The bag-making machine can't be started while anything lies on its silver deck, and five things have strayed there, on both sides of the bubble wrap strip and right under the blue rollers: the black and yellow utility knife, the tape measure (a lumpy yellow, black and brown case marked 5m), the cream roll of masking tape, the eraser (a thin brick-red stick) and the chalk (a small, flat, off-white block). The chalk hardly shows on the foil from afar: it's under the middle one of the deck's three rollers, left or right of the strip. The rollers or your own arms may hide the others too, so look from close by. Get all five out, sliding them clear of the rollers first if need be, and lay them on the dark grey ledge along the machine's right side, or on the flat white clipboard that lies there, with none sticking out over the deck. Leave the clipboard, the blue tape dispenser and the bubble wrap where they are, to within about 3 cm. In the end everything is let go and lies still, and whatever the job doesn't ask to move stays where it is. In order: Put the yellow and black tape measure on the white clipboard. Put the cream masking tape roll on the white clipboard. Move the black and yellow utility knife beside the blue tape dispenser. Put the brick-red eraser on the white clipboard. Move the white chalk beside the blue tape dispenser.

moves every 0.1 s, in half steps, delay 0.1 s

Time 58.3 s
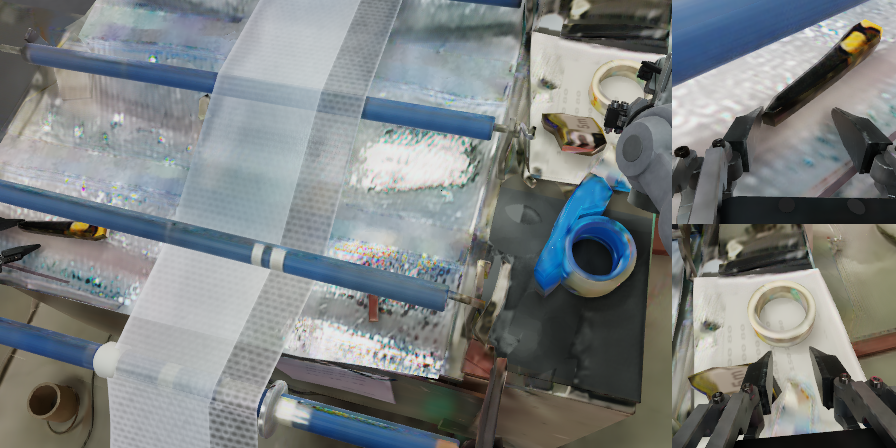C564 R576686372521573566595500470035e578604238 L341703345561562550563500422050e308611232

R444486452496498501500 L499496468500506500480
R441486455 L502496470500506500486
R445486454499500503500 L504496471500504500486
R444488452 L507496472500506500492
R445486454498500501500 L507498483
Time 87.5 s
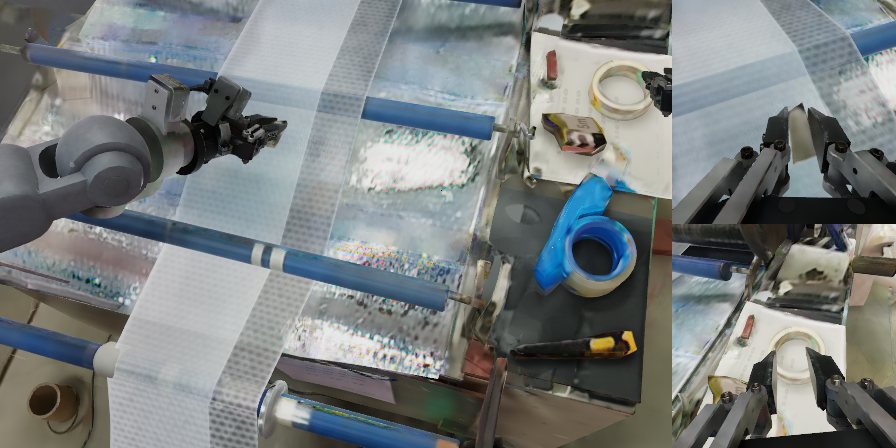C564 R583672381490561579599501512028e579600235 L456676373547567557577500436018e343603289

L568496482501510497490
L566498483501510497490
L565498481502510499490
L569496479502510499490
L568496482502510499490
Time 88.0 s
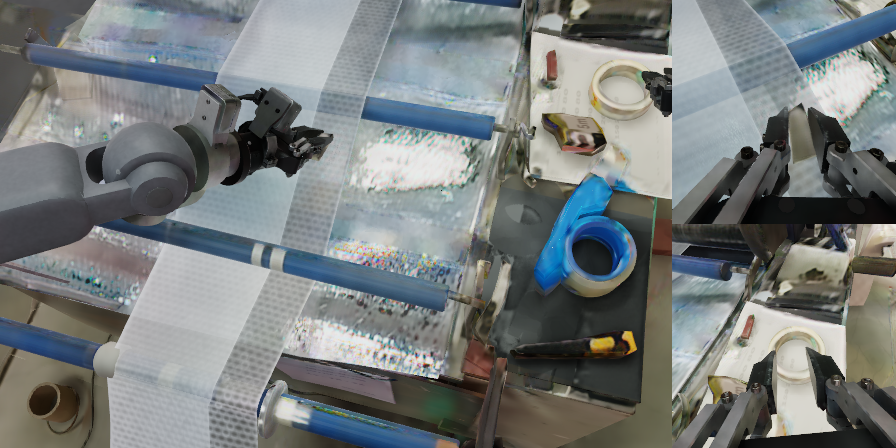C564 R583672381490561579599501512028e579600235 L473677367553567553571500429018e352603295

L566498483502510499490
L566500483500510500490
L566504483499510498490
L568506482499510498490
L566510483500510500490
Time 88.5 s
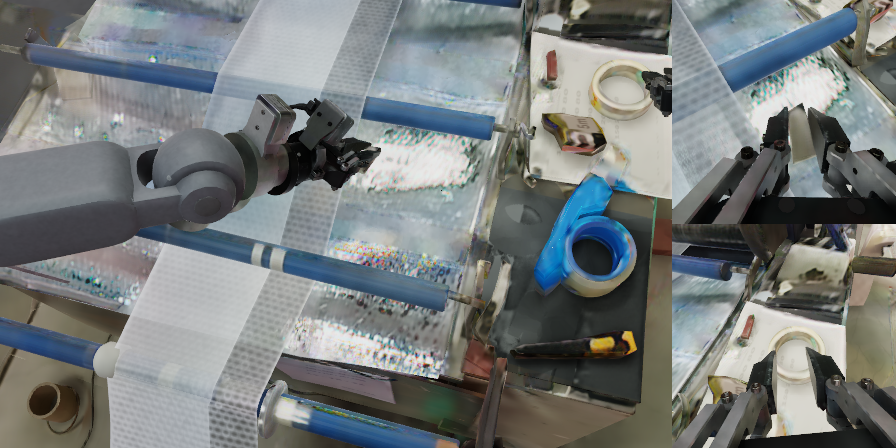C564 R583672381490561579599501512028e579600235 L489679361557567547564500423018e363604300

L568510482502510499490
L564512483502510499490
L563516481500510500490
L564516483500510500490
L564516483500510500490
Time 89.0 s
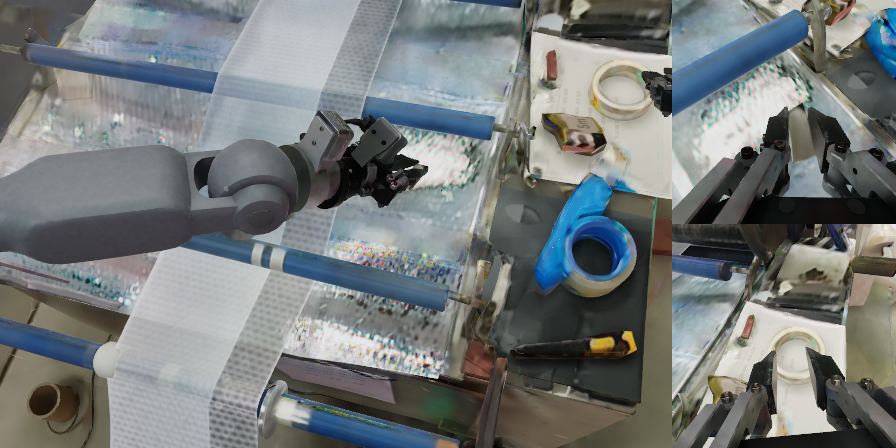C564 R583672381490561579599501512028e579600235 L506684355562567541556500417018e376607304

L562518484500510500490
L562520484500510500490
L560522485500510500490
L560522485500510500490
L560522485500508500490
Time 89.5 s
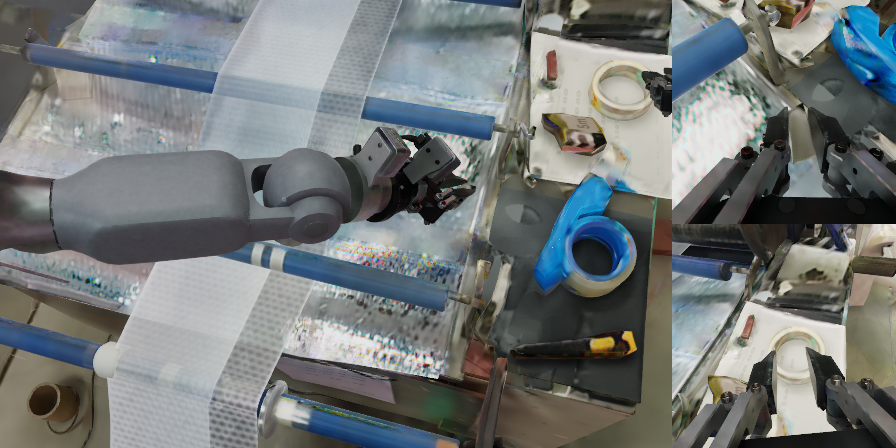C564 R583672381490561579599501512028e579600235 L522690349565568535547500412018e389611306

L560524485500508500490
L560526483500510500490e549536499
L555526487502508499490e544538497
L536514493
L528514496499504498490
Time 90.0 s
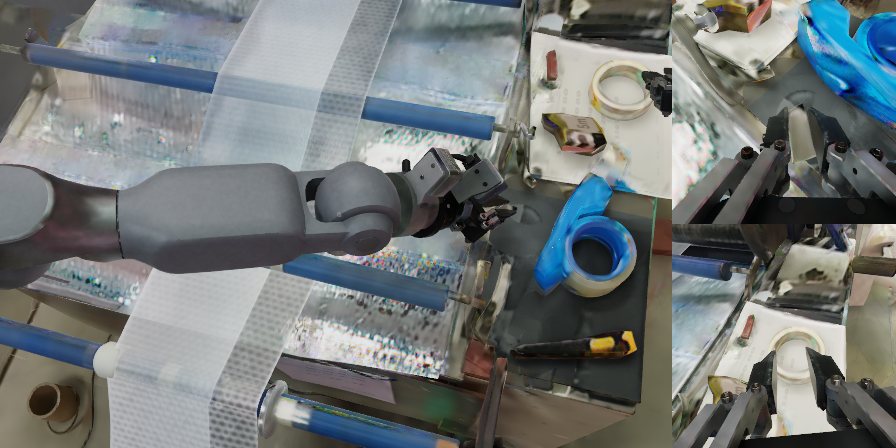C564 R583672381490561579599501512028e579600235 L536697343567568530540500408018e400617306

L527516499
L526522497500504500490
L522518496
L510508505
L506508504e503520497
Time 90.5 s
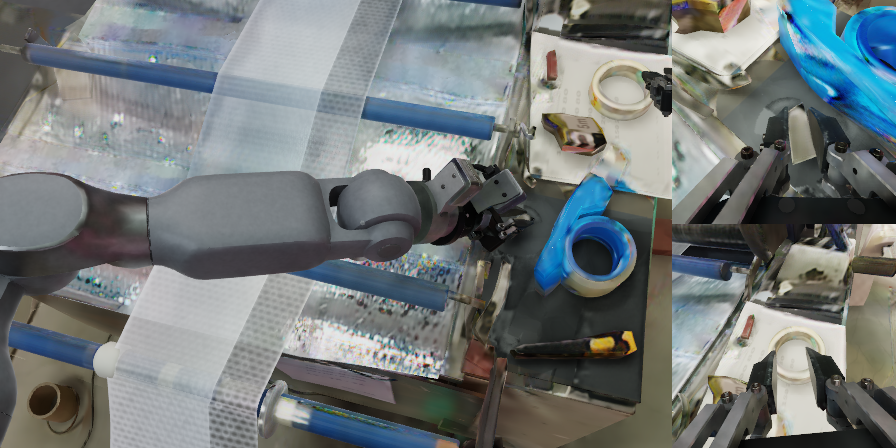C564 R583672381490561579599501512028e579600235 L541701342568568528537500407018e406620305

L505510502e503522497
L506512500498500501490
L508508504
L508508504
L505512502
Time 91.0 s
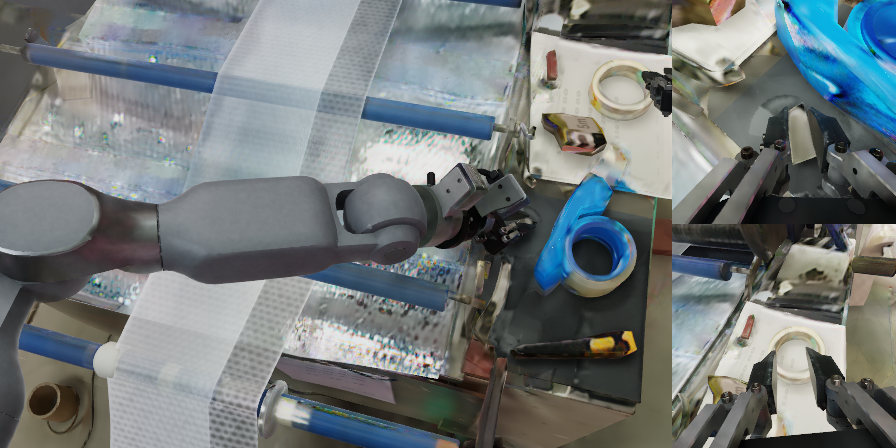C564 R583672381490561579599501512028e579600235 L542704342568568527537500407018e407623305

L505506502e499516498
L503500503500502500518e497514499
L501500502499500498518
L498500505500500500515
L499496504500500500506
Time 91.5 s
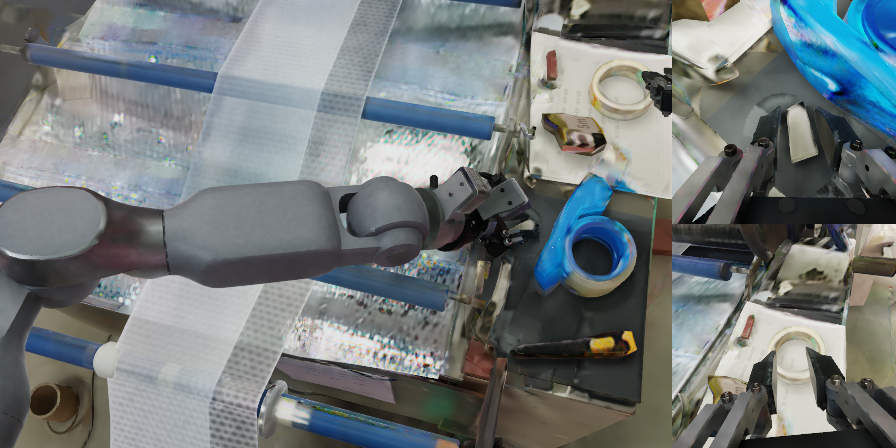C564 R583672381490561579599501512028e579600235 L543706341568568526536500407033e407626305

L499494504
L499494504
L501496504
hold
hold
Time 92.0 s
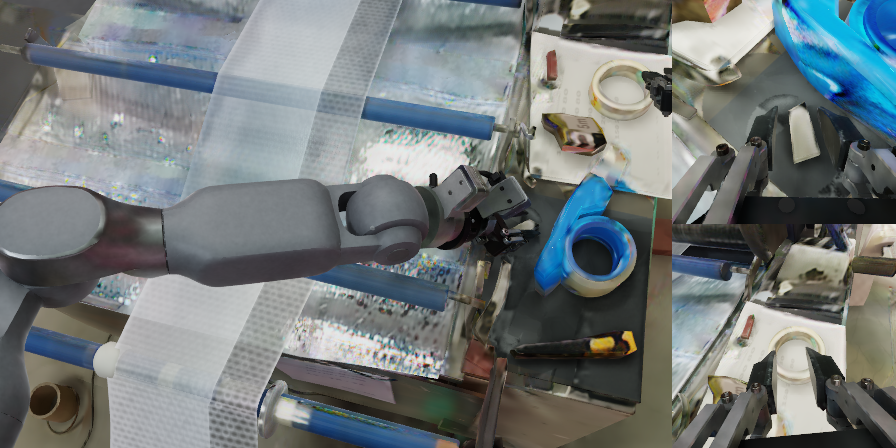C564 R583672381490561579599501512028e579600235 L543705342568568527536500407035e407625305

hold
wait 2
L495484498
L489468493
L484448491503500497500
L479438484502502495500
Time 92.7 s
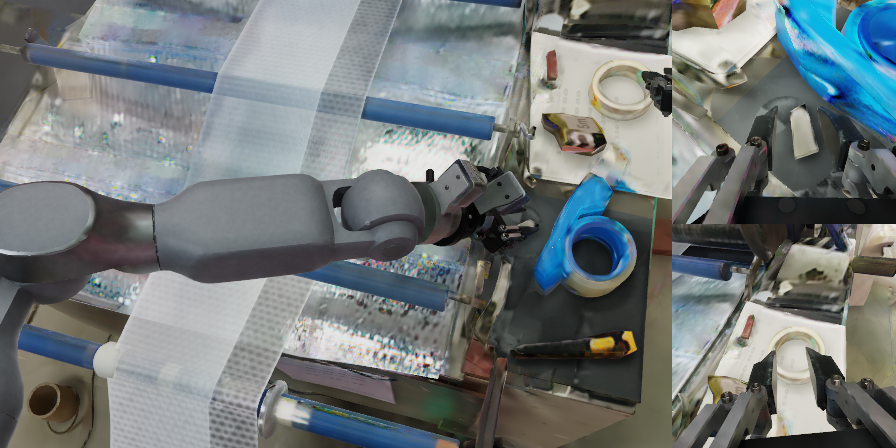C564 R583672381490561579599501512028e579600235 L541699342568568527537500407035e403622305

L474428482
L472422487501502497500
L477418489500500500500
L477424489499498504500
L491452493
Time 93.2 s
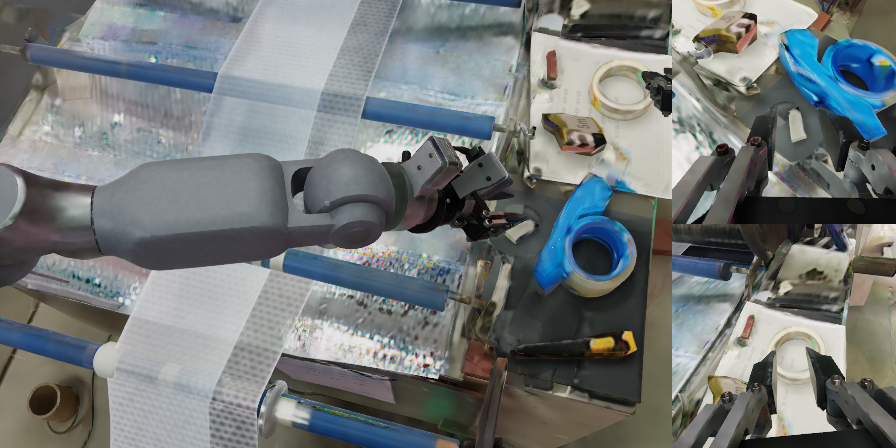C564 R583672381490561579599501512028e579600235 L534681339568568527537499407035e395614307

L499482496e498482501
L497504497e500490500
L497504499
L499504498
L499504498
